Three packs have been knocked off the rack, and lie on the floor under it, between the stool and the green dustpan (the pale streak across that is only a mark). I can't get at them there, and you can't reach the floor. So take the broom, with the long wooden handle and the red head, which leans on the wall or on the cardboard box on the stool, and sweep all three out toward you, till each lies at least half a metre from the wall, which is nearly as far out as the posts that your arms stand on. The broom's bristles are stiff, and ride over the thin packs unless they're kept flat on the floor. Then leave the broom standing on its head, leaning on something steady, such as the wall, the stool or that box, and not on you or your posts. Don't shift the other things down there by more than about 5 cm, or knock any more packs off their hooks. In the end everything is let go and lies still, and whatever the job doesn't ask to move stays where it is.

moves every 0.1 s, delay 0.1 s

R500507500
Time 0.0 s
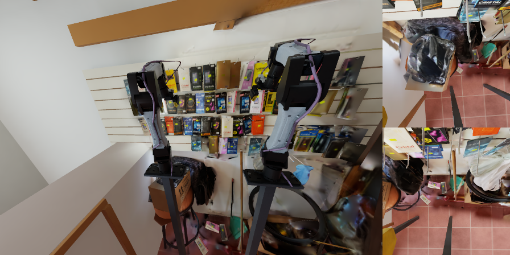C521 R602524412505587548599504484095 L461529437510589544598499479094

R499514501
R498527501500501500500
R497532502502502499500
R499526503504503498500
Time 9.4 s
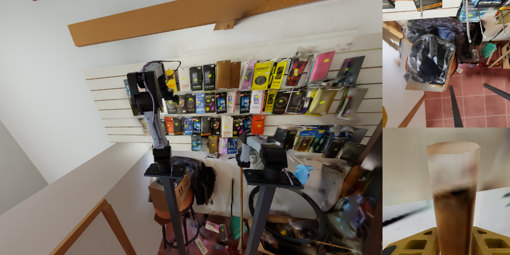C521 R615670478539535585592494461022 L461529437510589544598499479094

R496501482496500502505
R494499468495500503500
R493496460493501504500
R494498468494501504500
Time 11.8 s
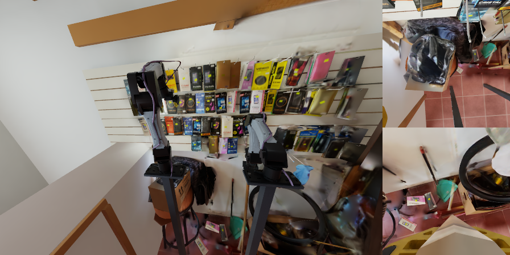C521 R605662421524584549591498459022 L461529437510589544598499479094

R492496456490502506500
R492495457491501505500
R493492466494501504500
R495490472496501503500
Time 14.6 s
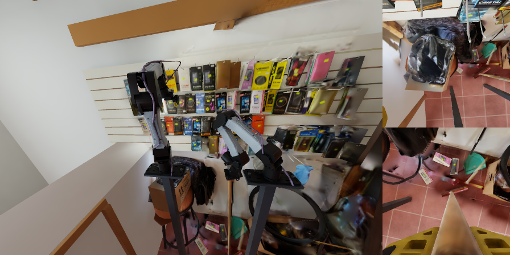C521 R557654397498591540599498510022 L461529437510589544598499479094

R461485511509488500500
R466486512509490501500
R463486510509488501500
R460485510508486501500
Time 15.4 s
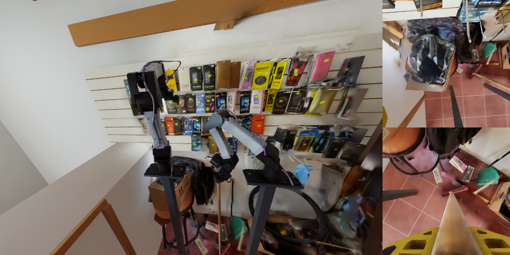C521 R536654396486591540593498538022 L461529437510589544598499479094

R463485506506485502500
R461485507506484503500
R460485507506483503500
R461485506506484503500
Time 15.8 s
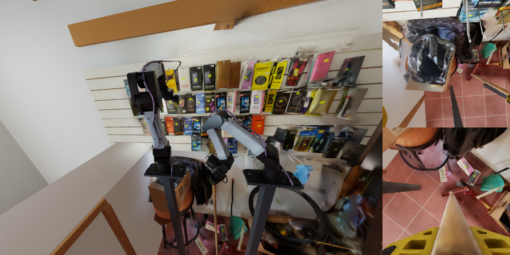C521 R527655394480591536586498552022 L461529437510589544598499479094

R463485507506486504500
R466484508507488505500
R471483510507491505500
R474485509506491505500
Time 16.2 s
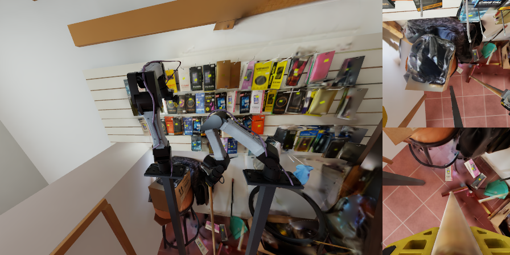C521 R520656393476591532578499562022 L461529437510589544598499479094

R476486508506492504500
R477487507506492504500
R479489505505493503500
R480490504504493503500
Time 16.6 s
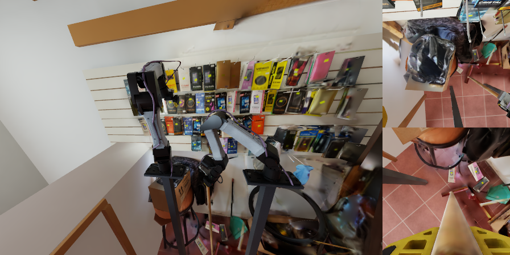C521 R517656392473591530574500567022 L461529437510589544598499479094

R483491505504494503500
R486492503503495503500
R487493502503495503500
R488493503503496503500
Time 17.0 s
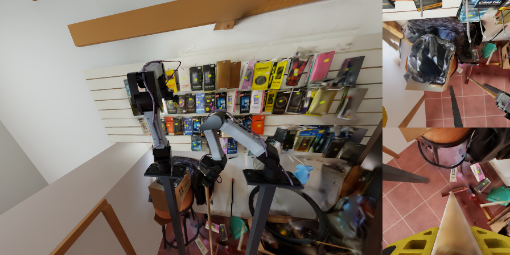C521 R515656392472592528571500570022 L461529437510589544598499479094

R489492504504497503500
R489492505504498503500
R489491506505498503500
R489491507505498504500
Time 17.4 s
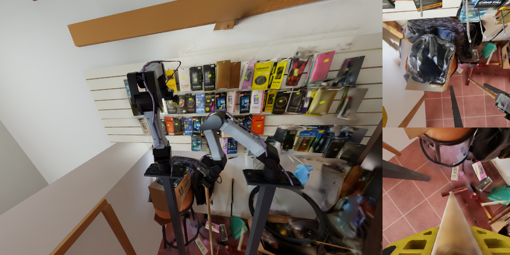C521 R515657391472592527570501571022 L461529437510589544598499479094

R489491507505498504500
R490491507505499504500
R490491507505499504500
R491492507504500504500
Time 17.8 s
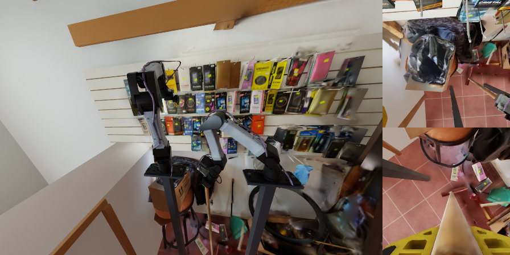C521 R514656391472592527569500572022 L461529437510589544598499479094

R493493507504501503500
R494494506503501502500
R497495505
R499496503
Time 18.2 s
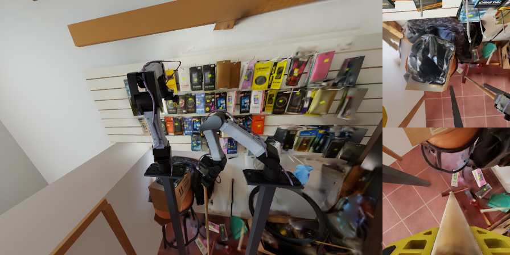C521 R512655392469590529568500573022 L461529437510589544598499479094

R500498501
hold
hold
R501500499
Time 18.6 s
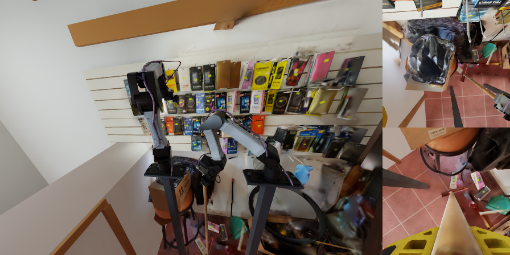C521 R512655393468590531569499573022 L461529437510589544598499479094

hold
hold
hold
hold
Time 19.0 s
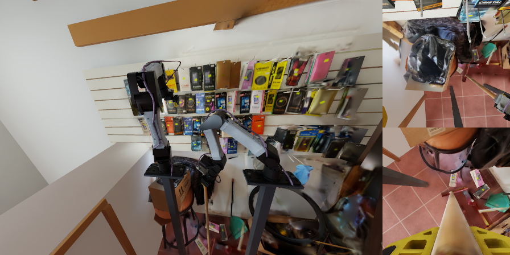C521 R513655393470590530569499573022 L461529437510589544598499479094

R498499501
R497499501
R497499501
R497499501
R498501500
R498502500
R499506499
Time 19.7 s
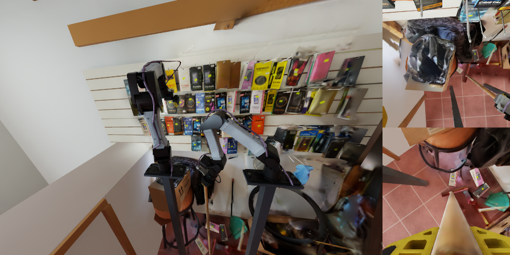C521 R513655392470591530569499573022 L461529437510589544598499479094

R500510499
R501514498
R503518497
R506523494498501499500
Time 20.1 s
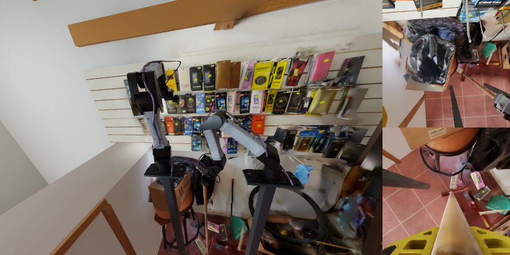C521 R512655393469590531569499573022 L461529437510589544598499479094

R509526492497501498500
R508526491496500496500
R508525490494500495500
R500523494493500494500
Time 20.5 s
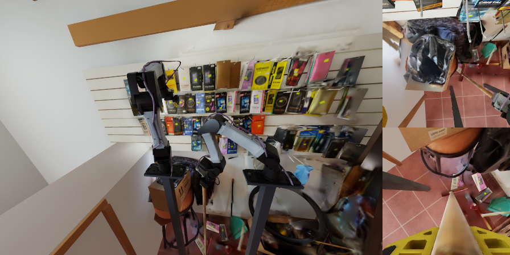C521 R510659394467589531569500572022 L461529437510589544598499479094

R493522497492500493500
R484521502494499494500
R479520505497499496500
R477521506499499497500
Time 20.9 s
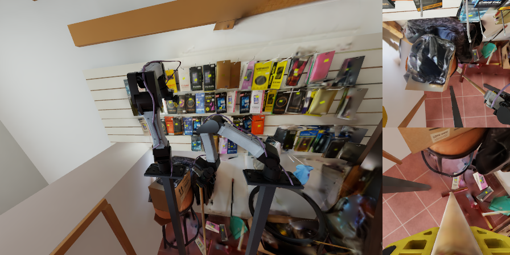C521 R503661397469590530569500572022 L461529437510589544598499479094

R475523508500499499500
R483523505
R484524505499499498500
R483526505499499498500
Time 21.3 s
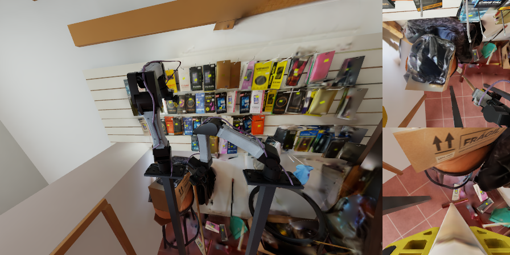C521 R491662403466588534569499573022 L461529437510589544598499479094

R483527504500499498500
R482528505500499499500
R482530506500499498500
R487530504499499498500
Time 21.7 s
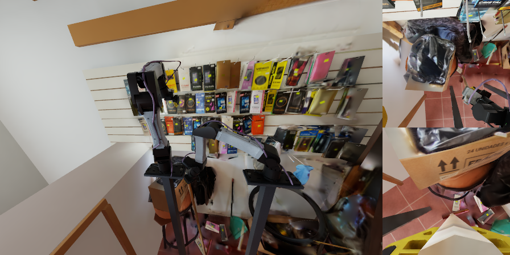C521 R480663409463585538569498573022 L461529437510589544598499479094

R487531504499498498500
R487532503499498498500
R482532507500498498500
R480531507501498499500
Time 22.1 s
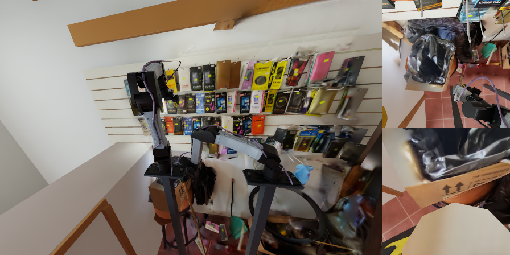C521 R470664415459581542568497573022 L461529437510589544598499479094

R483530506501499498500
R486528505501499498500
R492527503500499498500
R495525502500499498500
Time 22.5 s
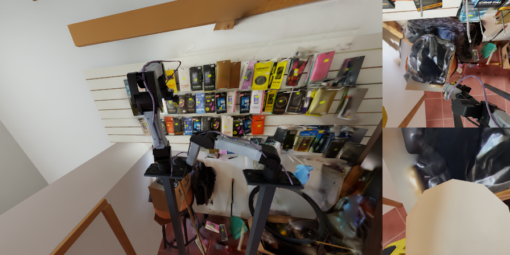C521 R460666420457578545568496573022 L461529437510589544598499479094

R498524501
R498523500500499498500
R500522500
R501522499500499498500
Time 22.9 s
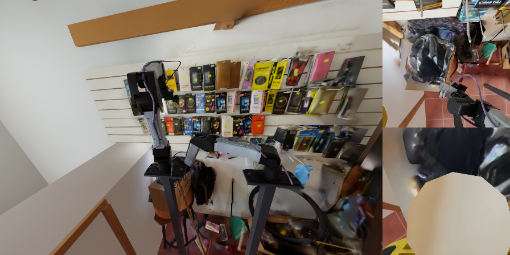C521 R456667422456577546568495573022 L461529437510589544598499479094

R501521499501499499500
R501520499
R501519500501499499500
R502518500
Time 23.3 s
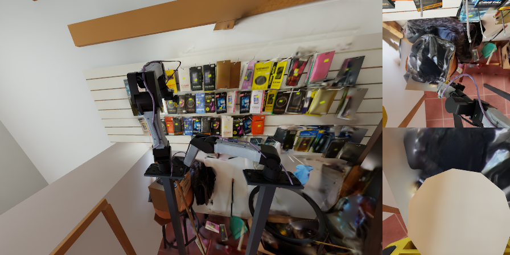C521 R454667423455577546568495573022 L461529437510589544598499479094

R503518499
R505518498
R505518497
R506518497
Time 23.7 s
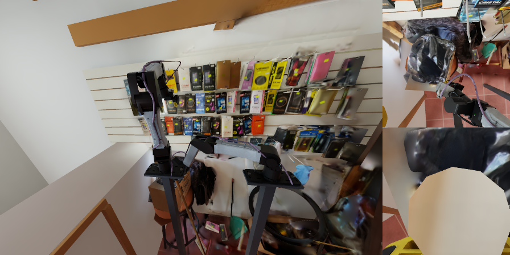C521 R453667424455576547568495573022 L461529437510589544598499479094

R506518497
R507517497
R508516496
R510516495
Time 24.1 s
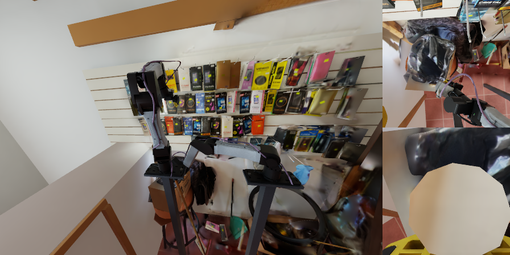C521 R452668424454575548568495573022 L461529437510589544598499479094

R511515495499500496500
R511514494498500496500
R512514494497500495500
R512514494497500495500
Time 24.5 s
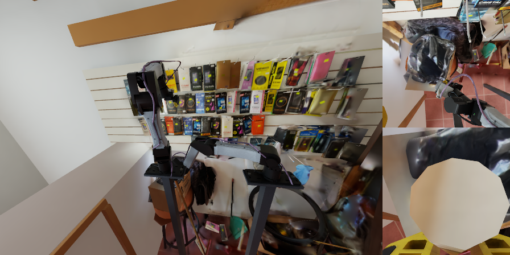C521 R451668425452573549568495574022 L461529437510589544598499479094

R512514494497500495500
R508509496498500497540
R504504498499500499540
R500500500500500500540
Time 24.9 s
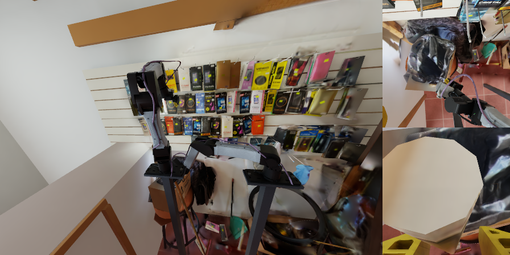C521 R453671423454575548567494574049 L461529437510589544598499479094

R491487504501501503523
R488483506501501504514
R488482506501501504500
R487481507502500505500
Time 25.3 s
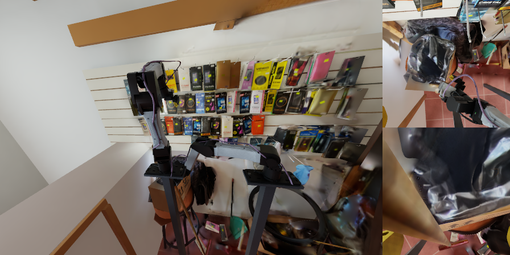C521 R455674422457577547567493574082 L461529437510589544598499479094

R486481507502500505500
R486481507502500505500
R486481506502500505500
R486481507502500505500
R486482507502500505500
R487482506502500505500
R488484505502500504500
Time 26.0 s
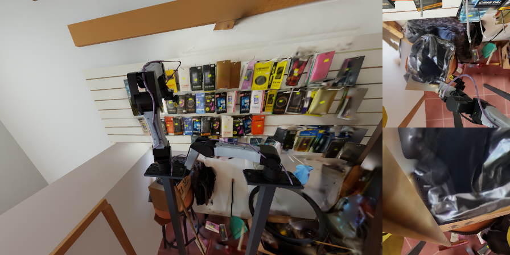C521 R455673423456576547567493574082 L461529437510589544598499479094

R492487504501500503500
R495492502
R498497501
hold
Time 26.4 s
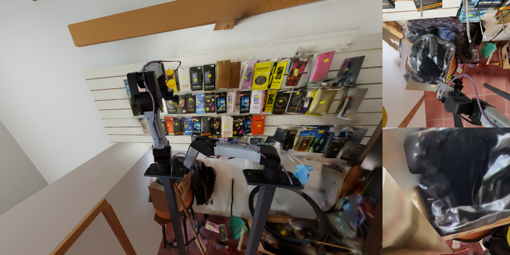C521 R452669424453574549567494574082 L461529437510589544598499479094

R502503499
R502503498
R502503498
R502503498
R502503499
R502503499
R502503498
R502503498
R506501491
R510500484
R518496477
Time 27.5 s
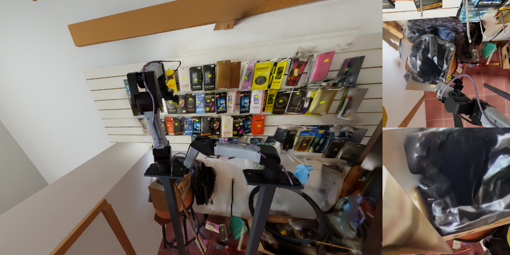C521 R453669423454575548568494574082 L461529437510589544598499479094

R518488473
R522481477502501503500
R524477483503502505500
R524478489504503505500
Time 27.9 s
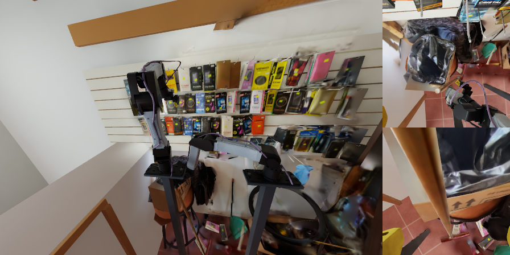C521 R463669413456578545566494575082 L461529437510589544598499479094

R528479494504504505500
R531479495504504504500
R531480497503503504500
R532478500503504504500
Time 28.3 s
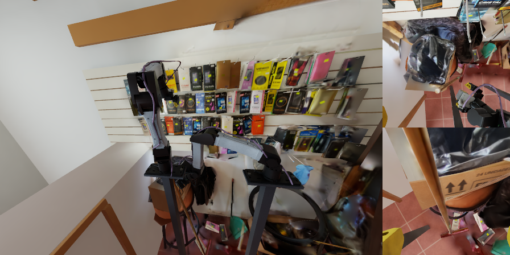C521 R474664408457578546568495573082 L461529437510589544598499479094

R532477503503505504500
R534479505502506504500
R535479506502507504500 L499503499
R537479505502508503500 L498506498499501500500
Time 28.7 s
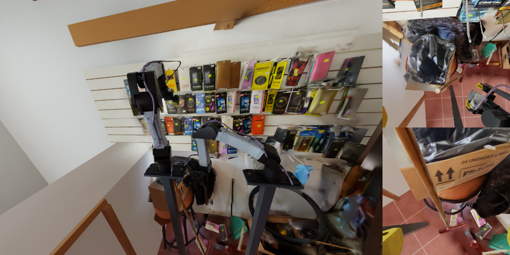C521 R486659406458577547570495571082 L461529437510589544598499479094

R537479504501508503500 L498509497
R537477505501508502500 L496514496498504500500
R538477506501509502500 L495518494499505500500
R538477506501509502500 L494520493499506500500
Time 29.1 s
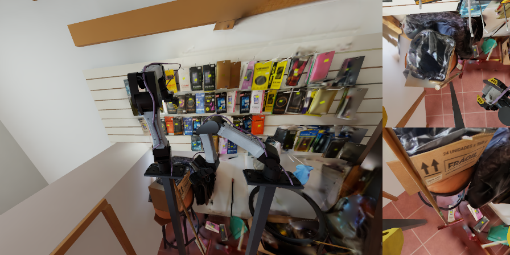C521 R498652406461578549576497565082 L460533436510591541598499479094

R539477505500509502500 L495524492499508499500
R540477504500509501500 L494526492499510499500
R539477503500508501500 L494529492498510499500
R537475503500508501500 L494531492498511499494
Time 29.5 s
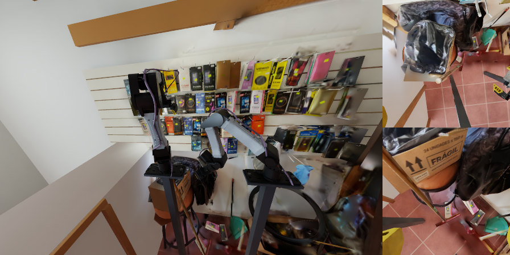C521 R510646407464578552581498559082 L457541433512592536597498475094

R536475502499508501500 L495532492498512499495
R536474502498508501500 L494534492498512499500
R526482501499505501500 L497522495500510499500
R527484499498505499500 L497523495500510499500
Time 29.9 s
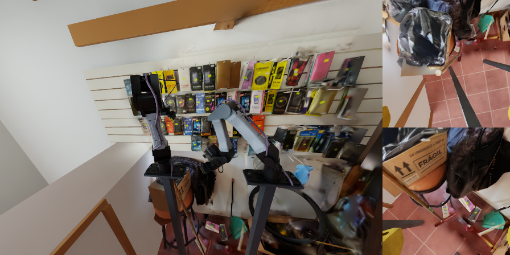C521 R522635409468577555586500550082 L454555429515595528594495467089

R531484496496506498500 L496526495500511499500
R538479495495507497500 L494536491498511499500
R530485496496506497500 L496526493499509499500
R530488494495506497500 L497525495499509498495
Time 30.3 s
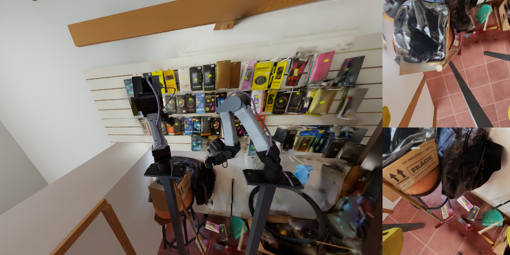C521 R529626410470576558590502544082 L451564426517596523591494460089

R533489491493506495500 L496527497499509498495
R540483491493507495500 L495536493497510498500
R532488493494506496500 L498529494497508498500
R531491490493505495500 L498527495498508498500
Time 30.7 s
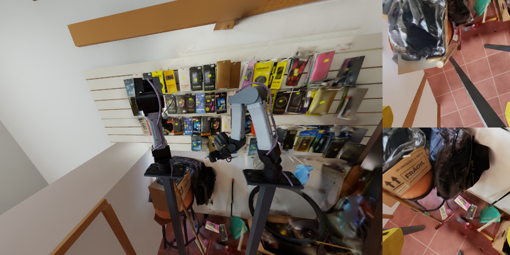C521 R536618411473576559593503538082 L449572424518596520589493454085

R534493486491504494500 L497527497498508498500
R540486487491506494500 L495535494497508498500
R531491489492504494500 L498527494497507497500
R530494486490503494500 L497528494497507498500
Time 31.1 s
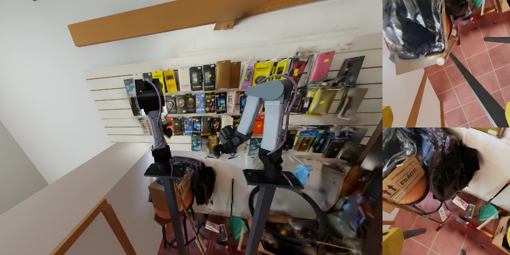C521 R545607413477575562596506529082 L447583422519597515585491449085

R532495483488503493500 L496529495498508498500
R536485488490505494500 L495538492496509498500
R525488490492503495500 L497530492496507498500
R523488490491502495500 L496530494497508499494
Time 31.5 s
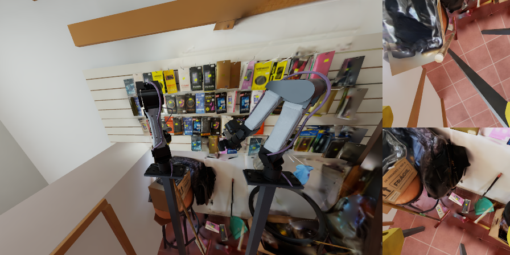C521 R554600412482577561597506521082 L445592421521597510582488444085

R526489488490503494500 L494532494497508500494
R531480491491504495500 L492540490495509500500
R522485492492502496500 L494531490496507499500
R521485491491501496500 L494530492497507500500
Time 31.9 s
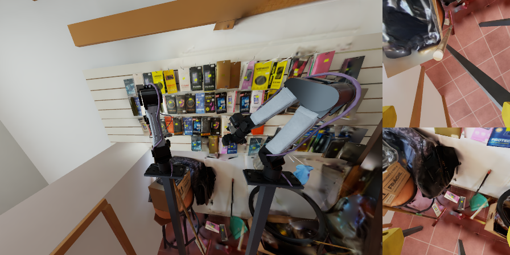C521 R561591413487578561599505515082 L443603419522597505578485439080

R522485488490501496500 L493532494497507500500
R527477490491503497500 L494540491495508500500
R518482492493501497500 L496531490496506499500
R517482492493501497500 L496529491497506500500
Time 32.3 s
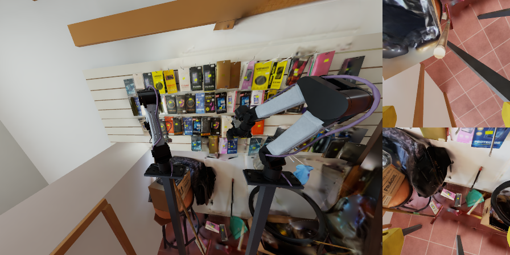C521 R569582413491580559600505509082 L441613418522598500574483435080

R518483490491501498500 L496530493498505500500
R523474492492503498500 L496538491496505499500
R517479494494501498500 L499530490496504499500
R515479492494500498500 L499527492497504499495
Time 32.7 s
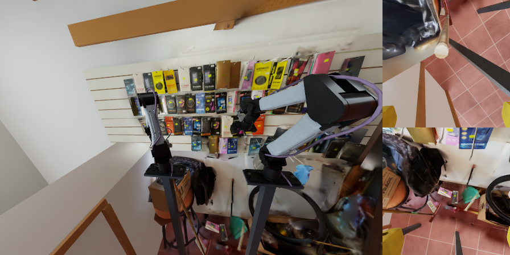C521 R575573413495581558600504503082 L439623417522598497571482432080

R516480491492500499500 L499527495499503500495
R521472493493502499500 L500534493498503499500
R514478495494500499500 L501526492497502499500
R513481493493500499500 L504525493
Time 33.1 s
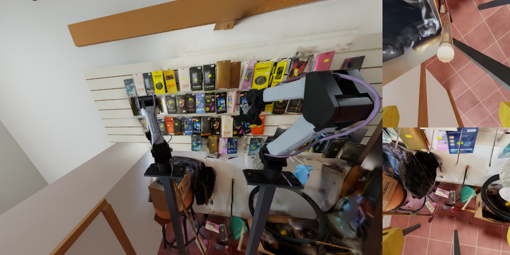C521 R581562413497582558600504498082 L438632416521598496570482431075

R514483492491500500500 L506526496
R519474494492502500500 L508532496
R513481495493500500500 L508524494
R512481494493500500500 L509522498
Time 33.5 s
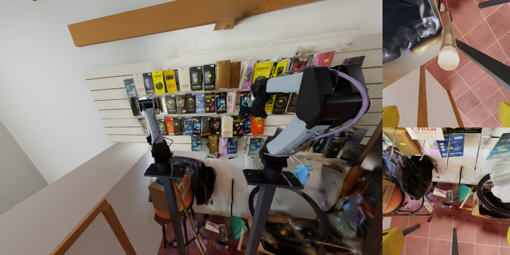C521 R587552413500582557600504494082 L439640416521598495569481430075

R513482493491500500500 L510523502
R518474495492501500500 L513529501
R512481496493500500500 L511522498
R511483495493500501500 L510520500
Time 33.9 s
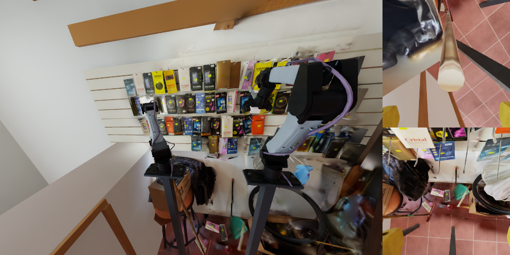C521 R592543413502583555599504490082 L440647417521598495569482429075

R511484494491500501500 L509520501
R515478496492501501500 L510523500
R511484497494500501500 L511518495498499498500
R507490495493499502500 L510516495498498497500
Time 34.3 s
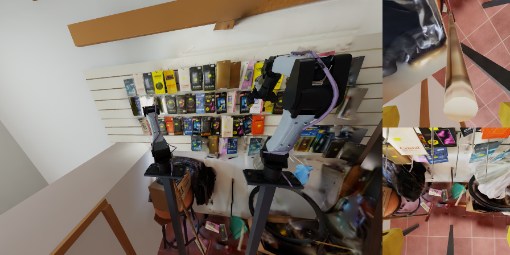C521 R598532413505584554599503486082 L442654418520598496569483429075

R505495495492499502500 L510516496498499497500
R506494497493499502500 L511517495497499497500
R506495498494499501500 L512515493497499497500
R504498497494499502500 L511512493497499497500
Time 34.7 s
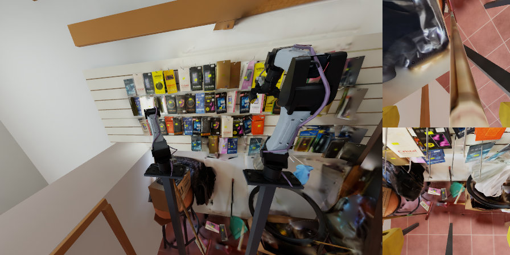C521 R600527412506585553599503484082 L443659419519598496569484429075

R503500498494498502500 L510509493497499497500
R502501499495498502500 L510509493497499497500
R502501500495498501500 L510510492497499497500
R502501500495499501500 L511511491496499496500
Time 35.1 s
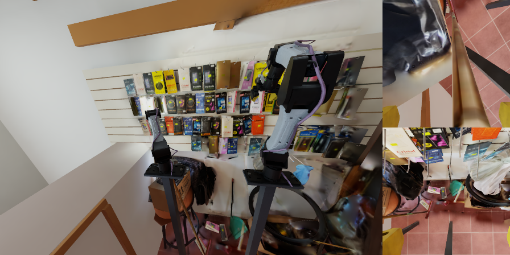C521 R602524411506585552598503483082 L443662420519598497569485430075

R503500501496499501500 L511511491496499496500
R503503501496499501500 L510508491496499496500
R503505500496499501500 L510504491497499496500
R501507501495498501500 L510502489496499496500
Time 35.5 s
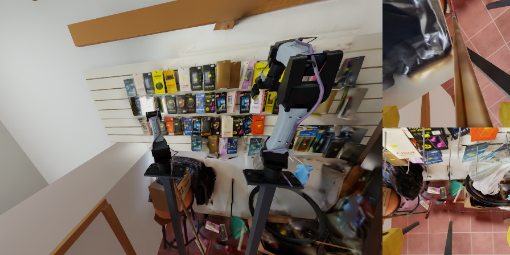C521 R602522411507585552598503482082 L444664420519598497569485430075

R501507501496498501500 L510502489496500496500
R501506502496498501500 L510502488496500496500
R501506502496498501500 L510502488496500496500
R500505502497498501500 L510502489496500496500
